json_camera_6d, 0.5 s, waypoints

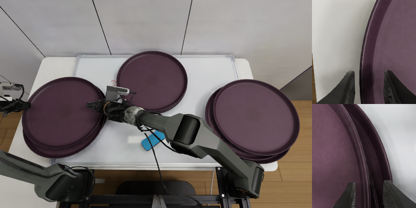R -239 6 769, -48 -9 87, 86 12 49, 25. L -585 4 746, 16 0 99, 99 3 -16, 25. Camera 761, 0 -42 -91
{"right": {"position": [-0.239, 0.006, 0.769], "rotation": [0.152, -0.988, -0.019, 0.864, 0.124, 0.487], "gripper": 0.025}, "left": {"position": [-0.585, 0.004, 0.746], "rotation": [0.031, -1.000, 0.000, 0.987, 0.030, -0.156], "gripper": 0.025}}

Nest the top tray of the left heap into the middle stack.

{"right": {"position": [-0.241, 0.003, 0.773], "rotation": [0.153, -0.988, -0.023, 0.856, 0.121, 0.503], "gripper": 0.014}, "left": {"position": [-0.584, 0.003, 0.754], "rotation": [0.023, -1.000, -0.009, 0.988, 0.024, -0.153], "gripper": 0.018}}
